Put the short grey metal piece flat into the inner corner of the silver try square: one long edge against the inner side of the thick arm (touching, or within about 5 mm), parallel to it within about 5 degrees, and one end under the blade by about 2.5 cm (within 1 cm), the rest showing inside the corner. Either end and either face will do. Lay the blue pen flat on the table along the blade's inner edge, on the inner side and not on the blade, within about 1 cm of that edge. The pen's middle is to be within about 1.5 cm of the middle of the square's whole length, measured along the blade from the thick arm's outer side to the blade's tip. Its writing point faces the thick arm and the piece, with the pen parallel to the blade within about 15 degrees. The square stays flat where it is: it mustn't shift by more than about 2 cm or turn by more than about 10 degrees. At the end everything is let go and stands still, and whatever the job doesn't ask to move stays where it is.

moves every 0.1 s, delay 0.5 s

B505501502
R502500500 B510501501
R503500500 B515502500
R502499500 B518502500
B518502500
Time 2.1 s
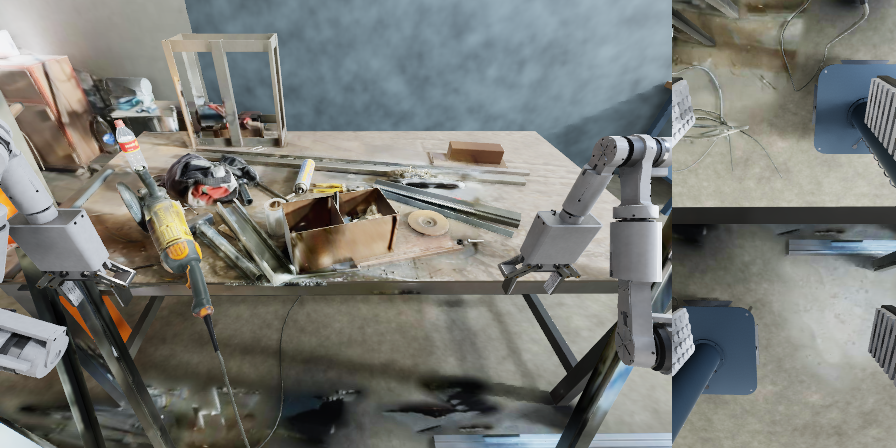C539 R605640359499600500600501501082e618611312 L396626341499600499600501500082e377606313 E500537

B518502500
B518503500
B518503500
B518503500
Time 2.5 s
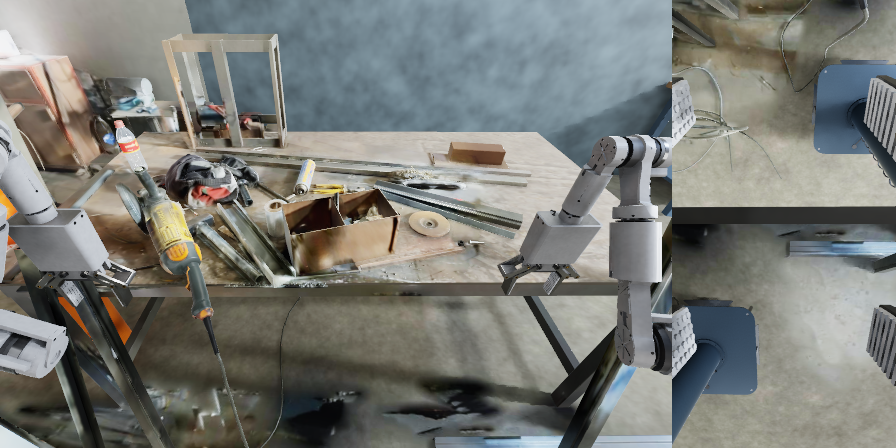C539 R605640359499600500600501501082e618611311 L396626341499600499600501501082e377606312 E500537

B518503500
B518502500
B518502500
B518502500
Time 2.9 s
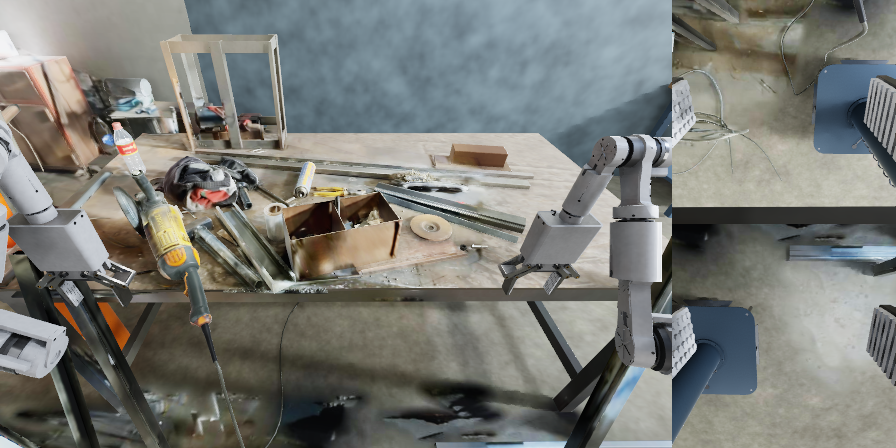C539 R605640359499600500600501501082e618611311 L396626341499600499600501500082e377606312 E500537

B518503500
B518503500
B518503500
B518503500
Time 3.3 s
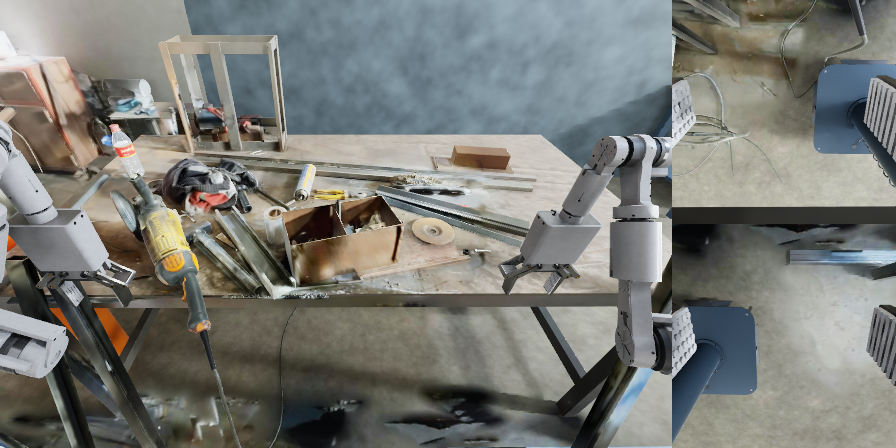C539 R605640359499600500600501501082e618611311 L396626341499600499600501500082e377606312 E500537

B518502500
B519502500
B519502501
B519503500
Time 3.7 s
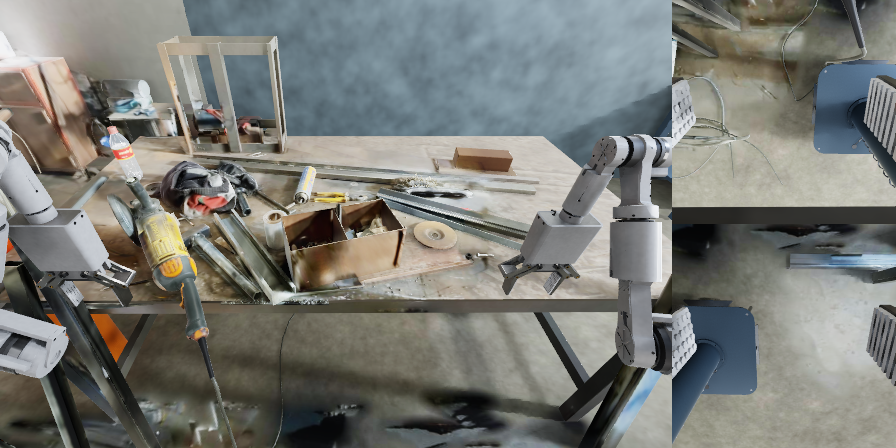C539 R605640359499600500600501501082e618611311 L396626341499600499600501500082e377606312 E500537

B518503500
B518503500
B518503500
B518502500
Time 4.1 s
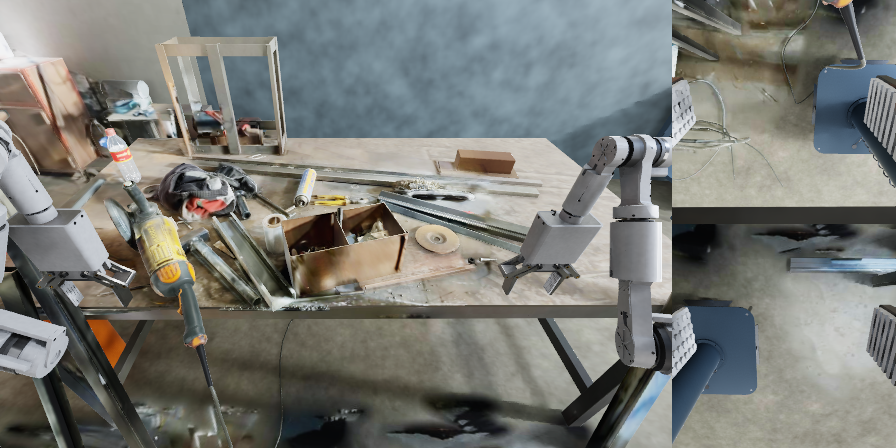C539 R605640359499600500600501501082e618611311 L396626341499600499600501500082e377606312 E500537

B518502500
B518502500
B518503500
B518503500
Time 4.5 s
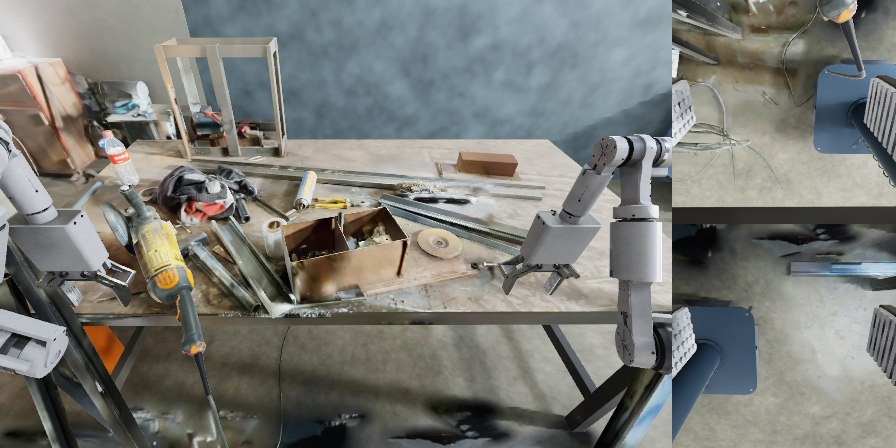C539 R605640359499600500600501501082e618611311 L396626341499600499600501500082e377606312 E500537

B518503500
B518503500
B518502500
B518502500
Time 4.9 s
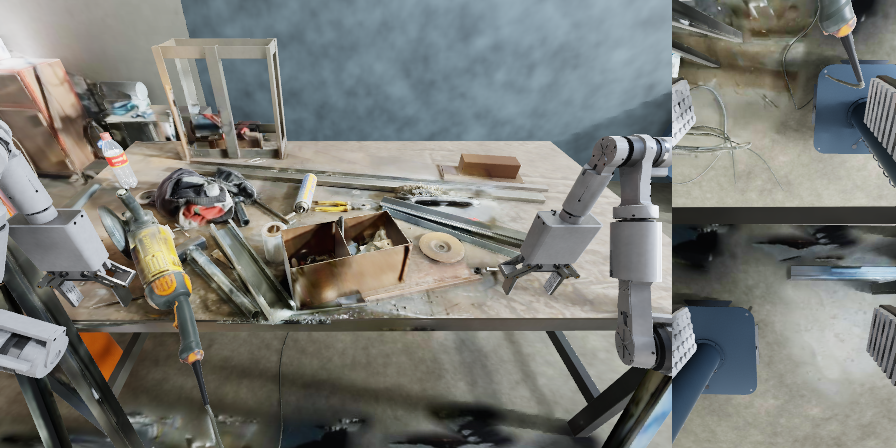C539 R605640359499600500600501501082e618611311 L396626341499600499600501500082e377606312 E500537

B518502500
B518503500
B519503500
B519503500
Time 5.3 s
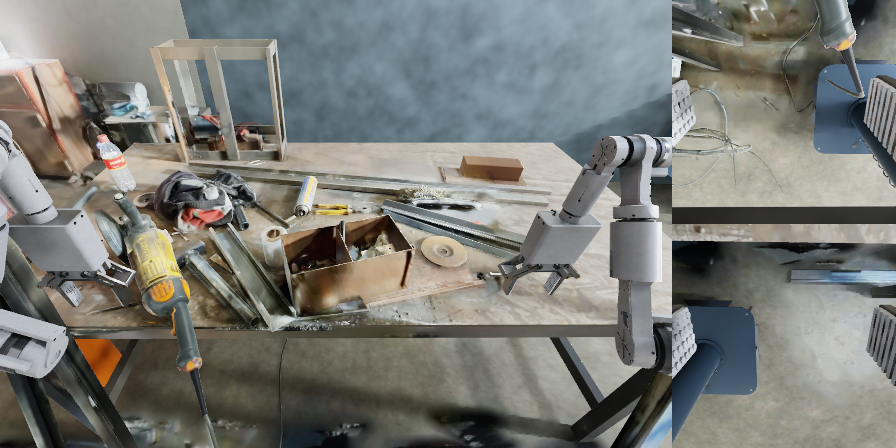C539 R605640359499600500600501501082e618611311 L396626341499600499600501500082e377606312 E500537

B519503500
B518502500
B518502500
B518502500
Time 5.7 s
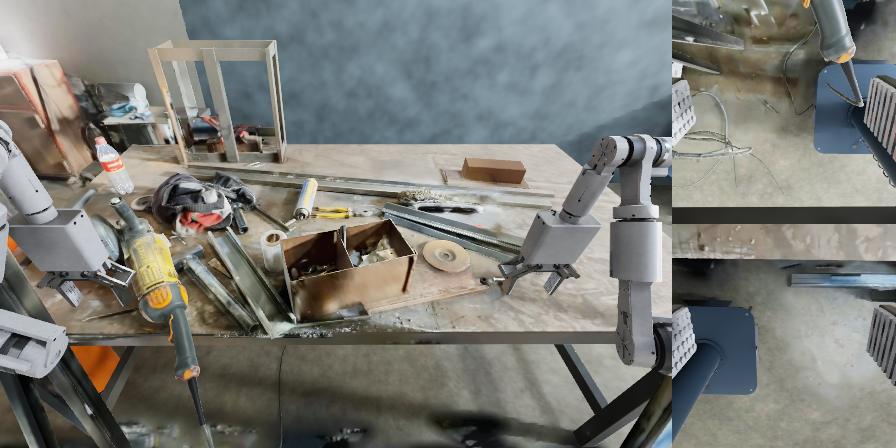C539 R605640359499600500600501501082e618611311 L396626341499600499600501500082e377606312 E500537

B518503500
B518503500
B518503500
B518503500
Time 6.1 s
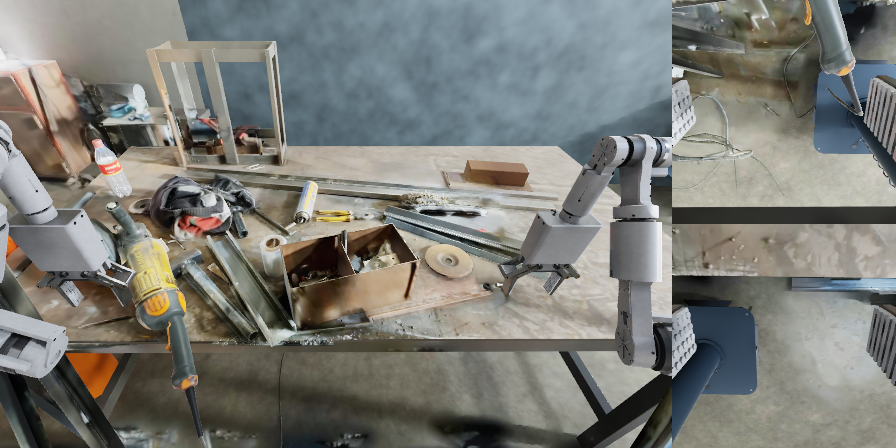C539 R605640359499600500600501501082e618611311 L396626341499600499600501500082e377606312 E500537

B518502500
B518502500
B518502500
B518503500
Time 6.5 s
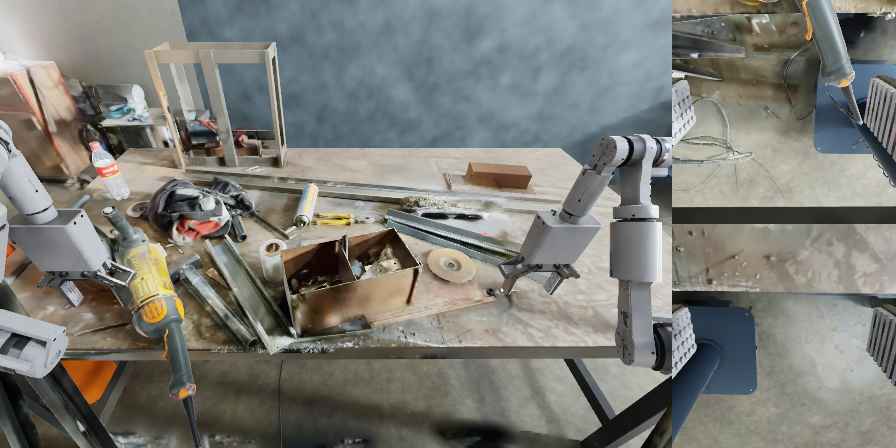C539 R605640359499600500600501501082e618611311 L396626341499600499600501500082e377606312 E500537

B518503500
B518503500
B518503500
B518502500
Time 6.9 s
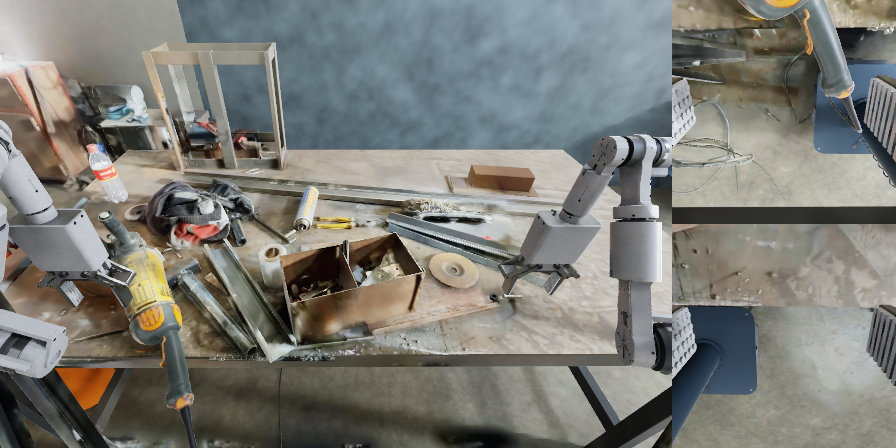C539 R605640359499600500600501501082e618611311 L396626341499600499600501500082e377606312 E500537

B518502500
B519502500
B519503500
B519503500
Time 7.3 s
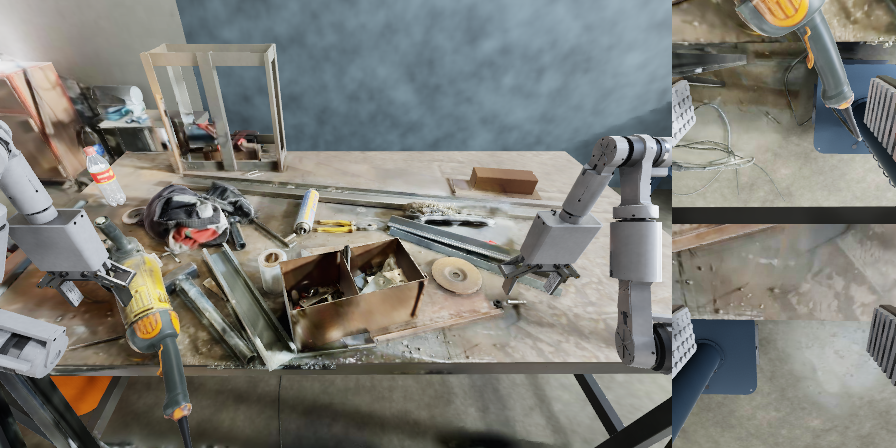C539 R605640359499600500600501501082e618611311 L396626341499600499600501500082e377606312 E500537

B518503500
B518503500
B518502500
B518502500
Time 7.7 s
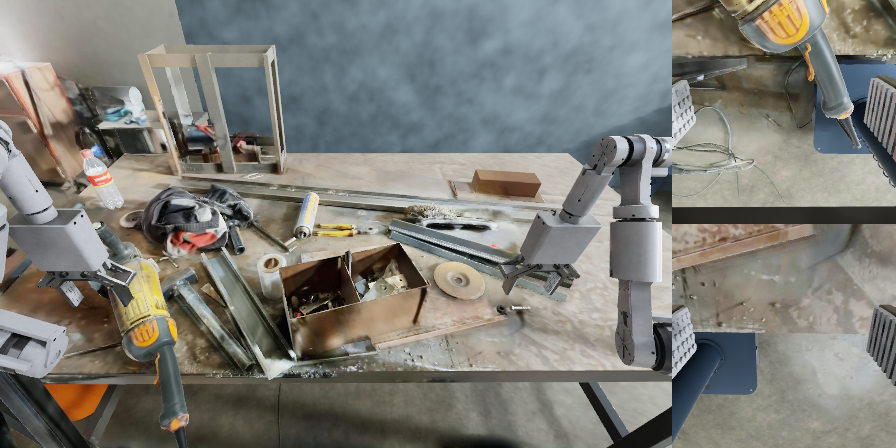C539 R605640359499600500600501501082e618611311 L396626341499600499600501500082e377606312 E500537

B518502500
B518503500
B518503500
B518503500
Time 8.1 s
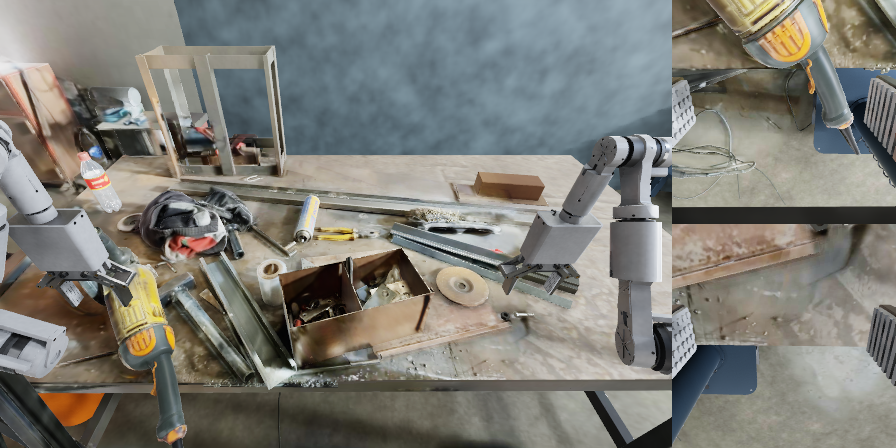C539 R605640359499600500600501501082e618611311 L396626341499600499600501500082e377606312 E500537

B518503500
B518502500
B518502500
B518502500
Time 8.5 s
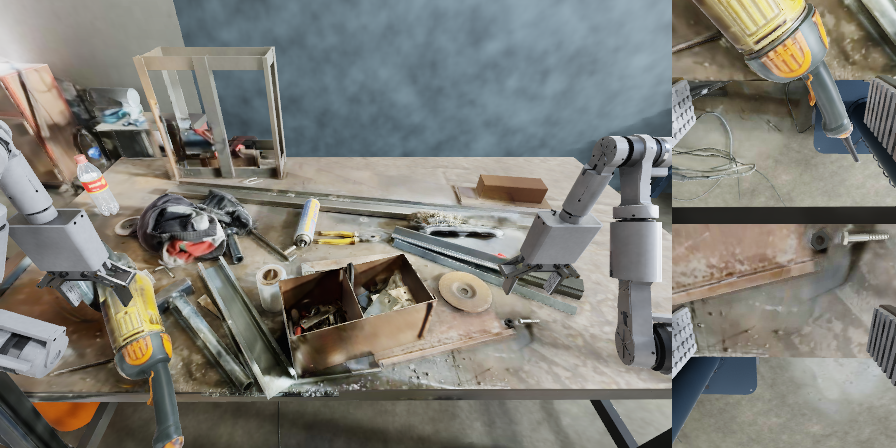C539 R605640359499600500600501501082e618611311 L396626341499600499600501500082e377606312 E500537

B518503500
B518503500
B518503500
B519503500
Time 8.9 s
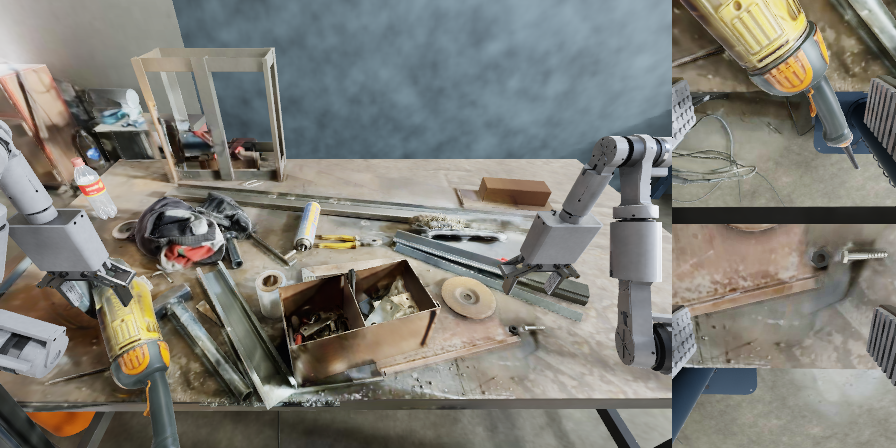C539 R605640359499600500600501501082e618611311 L396626341499600499600501500082e377606312 E500537

B519502500
B519502500
B518502500
B518503500
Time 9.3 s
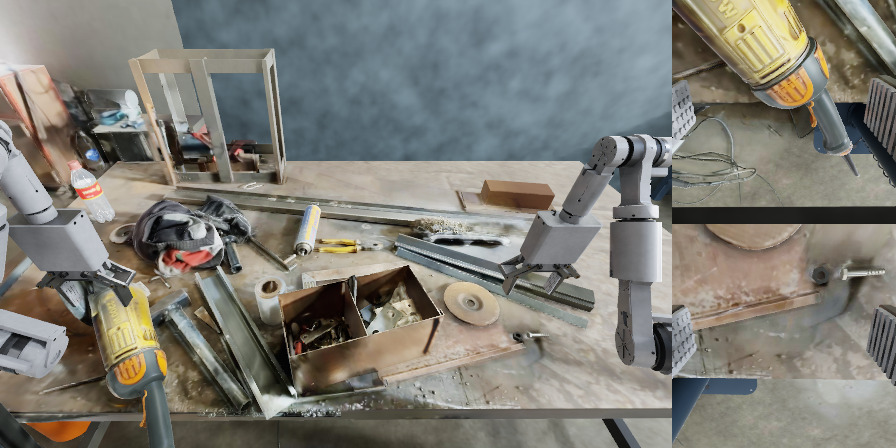C539 R605640359499600500600501501082e618611311 L396626341499600499600501500082e377606312 E500537

B518503500
B518503500
B518503500
B518502500
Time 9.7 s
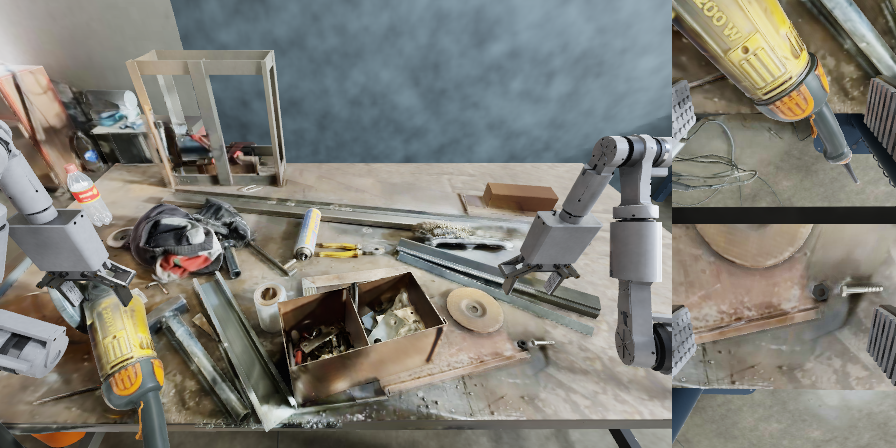C539 R605640359499600500600501501082e618611311 L396626341499600499600501500082e377606312 E500537

B518502500
B518502500
B518503500
B518503500
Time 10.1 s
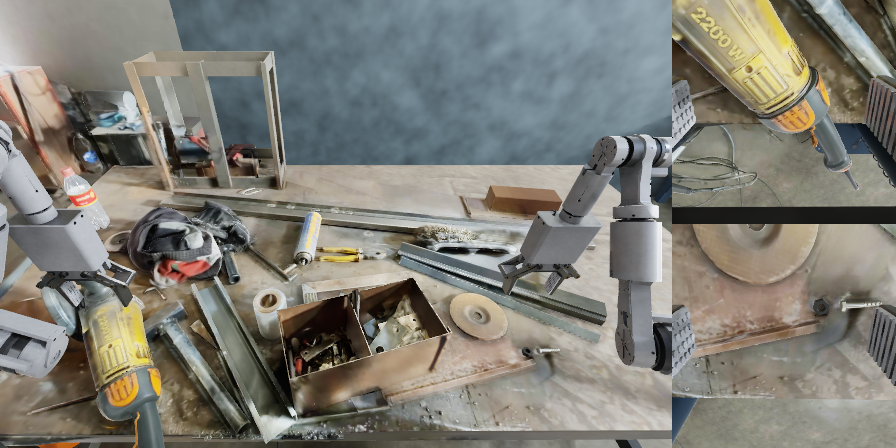C539 R605640359499600500600501501082e618611311 L396626341499600499600501500082e377606312 E500537

B518503500
B518503500
B518502500
B518502500
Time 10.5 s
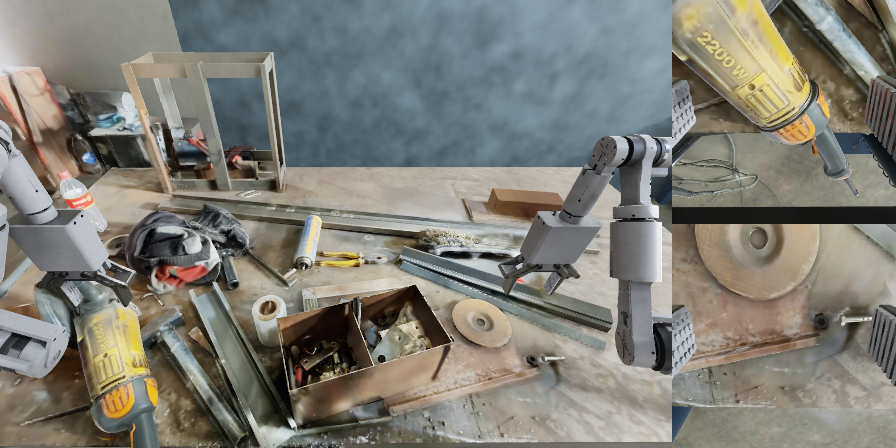C539 R605640359499600500600501501082e618611311 L396626341499600499600501500082e377606312 E500537

B518502500
B518503500
B518503500
B519503500
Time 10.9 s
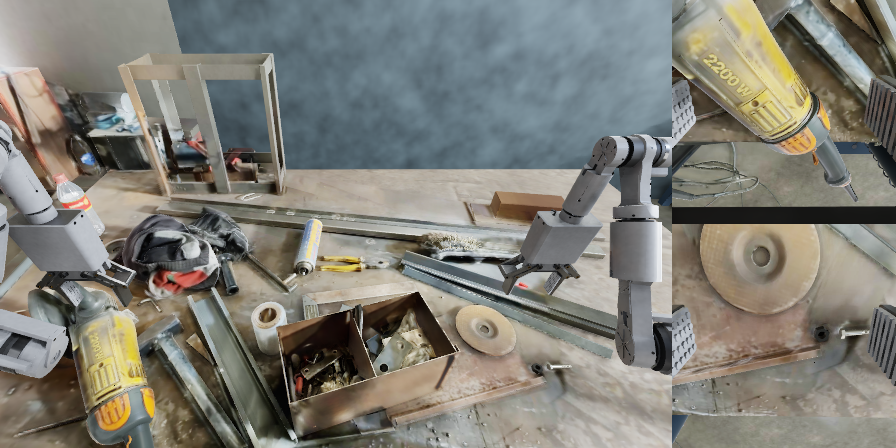C539 R605640359499600500600501501082e618611311 L396626341499600499600501500082e377606312 E500537

B519503500
B519503500
B518502500
B518502501
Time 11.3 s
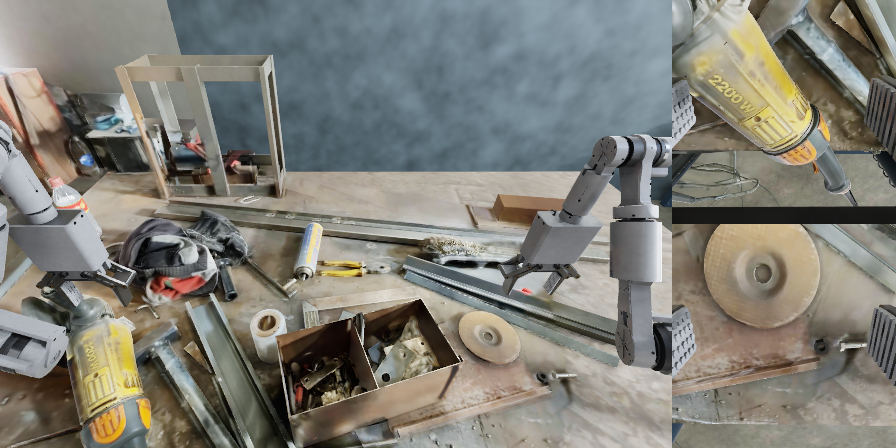C539 R605640359499600500600501501082e618611311 L396626341499600499600501500082e377606312 E500537

B518502500
B518503500
B518503500
B518503500
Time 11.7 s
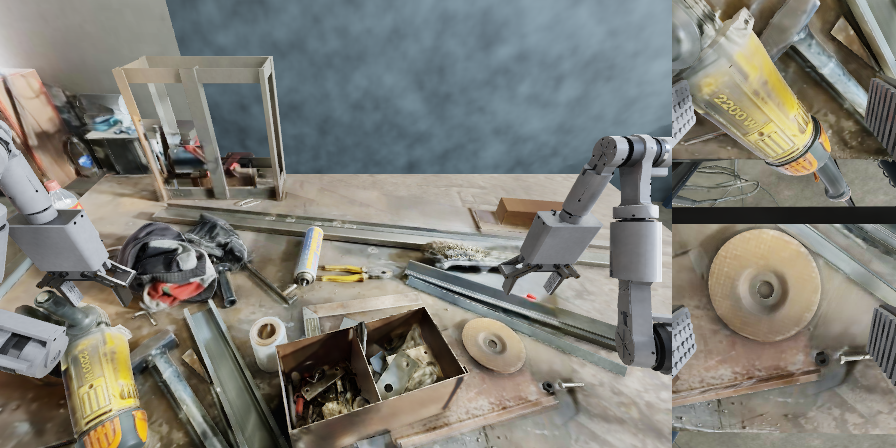C539 R605640359499600500600501501082e618611311 L396626341499600499600501500082e377606312 E500537

B518503500
B518502500
B518502500
B518502500
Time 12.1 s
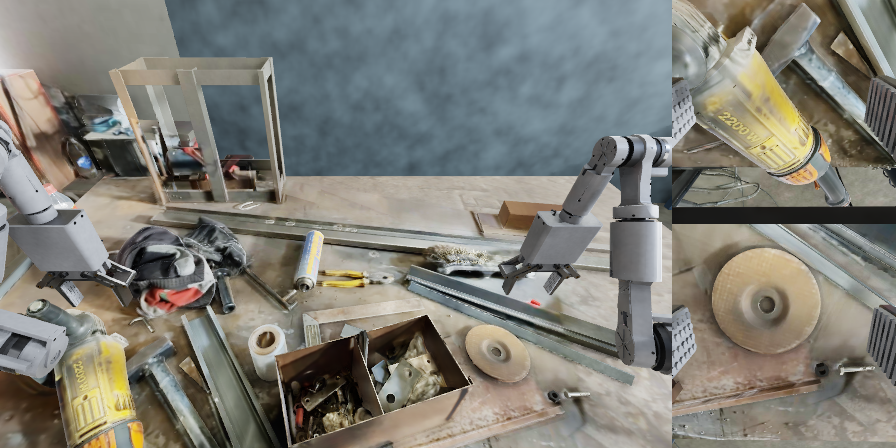C539 R605640359499600500600501501082e618611311 L396626341499600499600501500082e377606312 E500537

B518503500
B518503500
B513502500
B509501500
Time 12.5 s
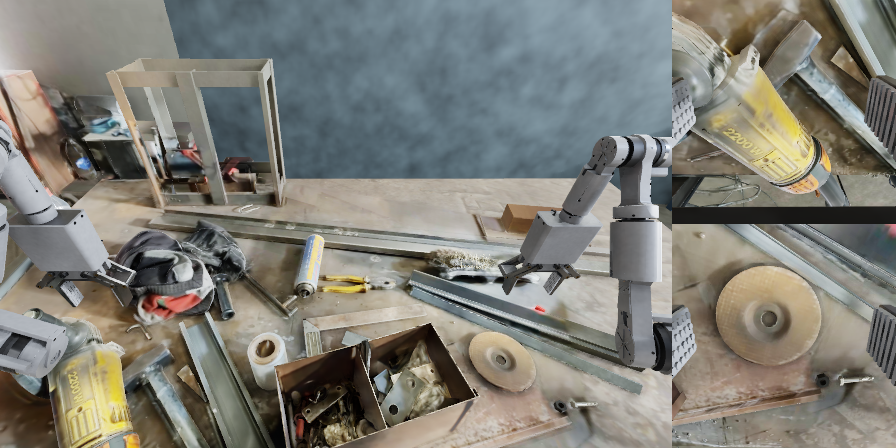C539 R605640359499600500600501501082e618611311 L396626341499600499600501500082e377606312 E500537

hold
hold
hold
hold
